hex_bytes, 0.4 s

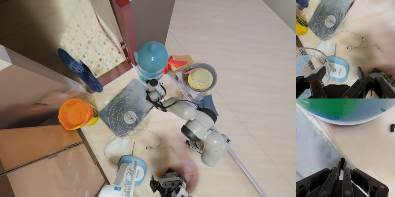R 41 1167 264, 0 100 -1, 100 0 10, 10. L 71 804 -391, -27 95 18, 96 28 -6, 87. Camera 1191, 0 99 17, 100 0 0

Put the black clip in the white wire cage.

7417176457F880A773FF0800800800800800800015
